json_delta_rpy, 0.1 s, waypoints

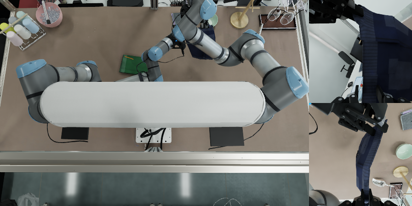R 522 -314 478, -5 -46 -88, 99 -11 0, 12. L 567 -205 366, 70 -63 -32, -59 -28 -76, 41. Camera -143 -22 1530, 20 1 -98, 0 -100 -1

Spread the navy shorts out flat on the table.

{"right": {"position": {"x": 0.2, "y": -0.1, "z": 0.1}, "rotation": {"roll": -0.5, "pitch": 0.0, "yaw": 0.0}, "grip": 0.00}, "left": {"position": {"x": 10.8, "y": -6.6, "z": -2.4}, "rotation": {"roll": 0.2, "pitch": 0.3, "yaw": 0.0}}}
